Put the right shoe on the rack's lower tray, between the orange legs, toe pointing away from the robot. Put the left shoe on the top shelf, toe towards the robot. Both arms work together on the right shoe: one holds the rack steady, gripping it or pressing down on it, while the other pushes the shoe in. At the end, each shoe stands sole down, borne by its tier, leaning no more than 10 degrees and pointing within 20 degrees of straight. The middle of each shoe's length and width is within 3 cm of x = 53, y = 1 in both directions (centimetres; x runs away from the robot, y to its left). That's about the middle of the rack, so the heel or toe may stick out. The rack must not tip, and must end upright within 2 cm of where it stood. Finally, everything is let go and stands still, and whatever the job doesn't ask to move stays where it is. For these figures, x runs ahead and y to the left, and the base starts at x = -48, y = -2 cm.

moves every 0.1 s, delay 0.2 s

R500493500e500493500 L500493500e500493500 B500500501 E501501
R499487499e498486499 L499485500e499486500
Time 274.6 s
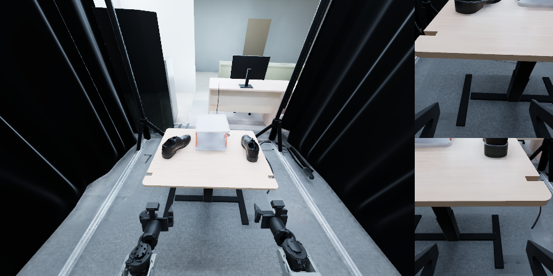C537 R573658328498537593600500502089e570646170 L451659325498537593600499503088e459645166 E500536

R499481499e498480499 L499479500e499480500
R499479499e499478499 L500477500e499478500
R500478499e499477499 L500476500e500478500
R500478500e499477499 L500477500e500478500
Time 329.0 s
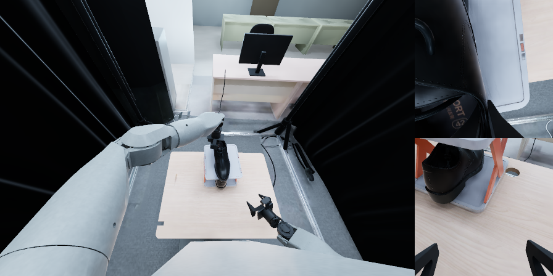C554 R574712294461550577589498546088e644613186 L515688369497598483401500516005e448594305 E500552

L499499501501500500517
L498501500
L498503498
L497503499
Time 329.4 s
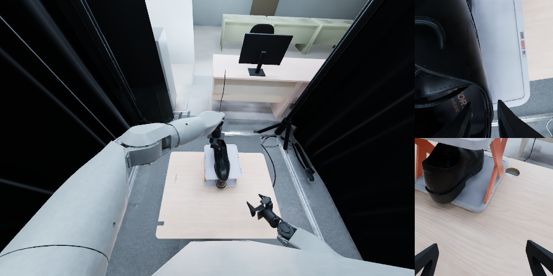C554 R574712294461550577589498546088e644613186 L516686370498599483401501516025e448593305 E500552

L498501499
L500489500
L500477502
L499463503
L498450508e484484505
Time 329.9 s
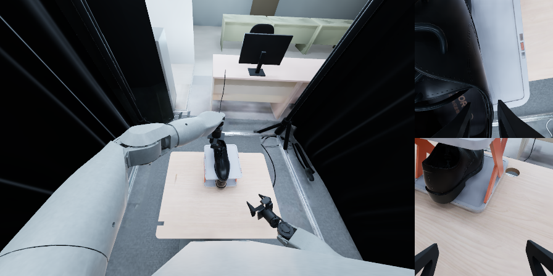C554 R574712294461550577589498546088e644613186 L516685368497598482401500516025e446592305 E500552

L485452503501494500514e468487500
L471464493500488500514
L458482487500486501524
L458492489500487500518
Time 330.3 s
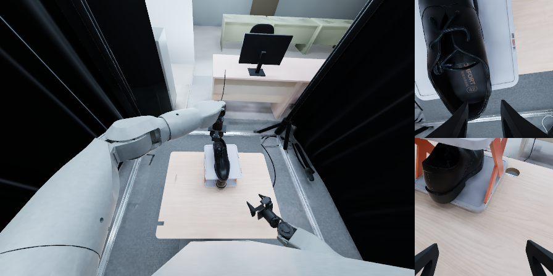C554 R574712294461550577589498546088e644613186 L514665369500599484400501509038e437587305 E500552

L465495491500489500509
L481498493499494500500
L489497492499496500517
L491497491500495500517
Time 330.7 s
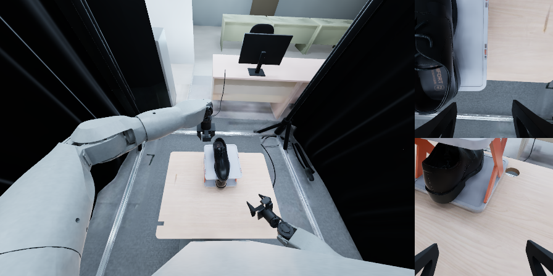C554 R574712294461550577589498546088e644613186 L498663366501599484400500492054e422585302 E500552

L489497492500495500510
L485499495500495500500
L487499496499496500500
L491498495499497500500
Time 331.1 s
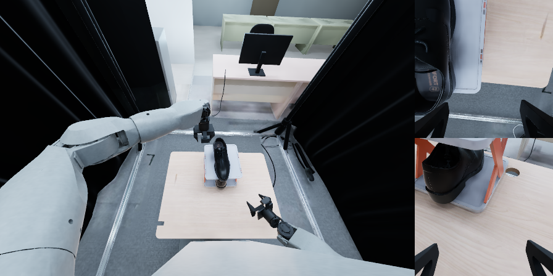C554 R574712294461550577589498546088e644613186 L496662363502599484401500487070e417584300 E500552

L494498495500497500500
L495499495
L494499496500498500500
L494500497
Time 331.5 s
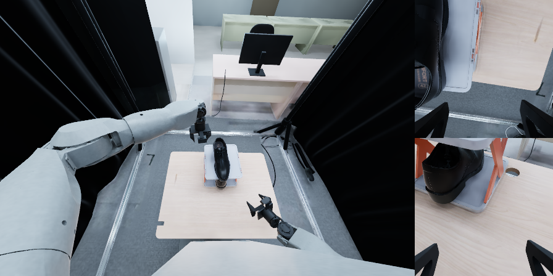C554 R574712294461550577589498546088e644613186 L493661362503599484401500483070e413584299 E500552

L496500498
hold
hold
hold
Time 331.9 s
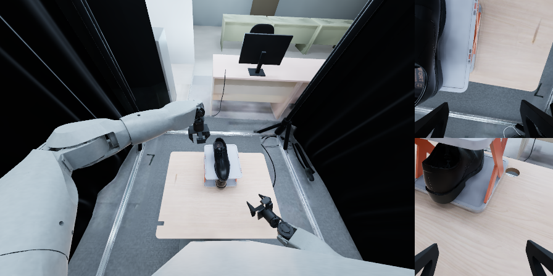C554 R574712294461550577589498546088e644613186 L491661362503599484402500482070e412584298 E500552

hold
hold
hold
hold
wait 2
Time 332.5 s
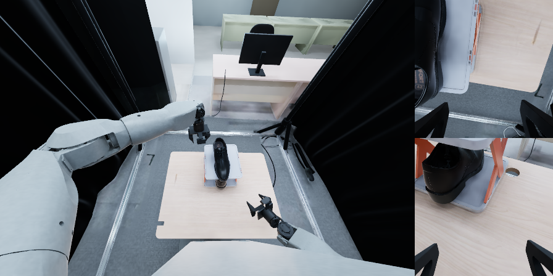C554 R574712294461550577589498546088e644613186 L491662361503599484402500482070e412584298 E500552

hold
hold
hold
hold
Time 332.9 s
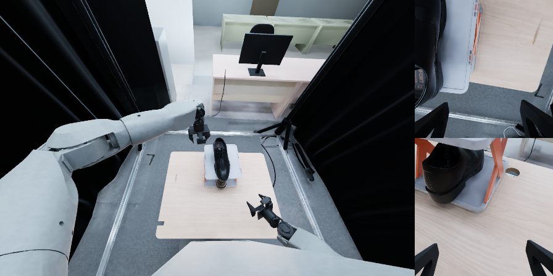C554 R574712294461550577589498546088e644613186 L491662361503599484402500482070e412584298 E500552

hold
hold
hold
hold
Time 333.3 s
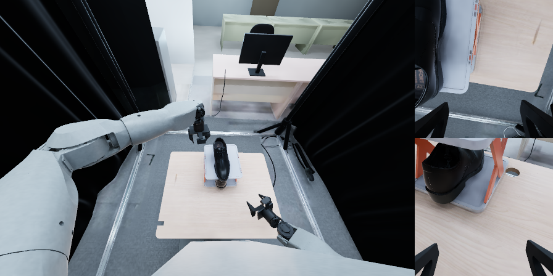C554 R574712294461550577589498546088e644613186 L491662361503599484402500482070e412584298 E500552

done
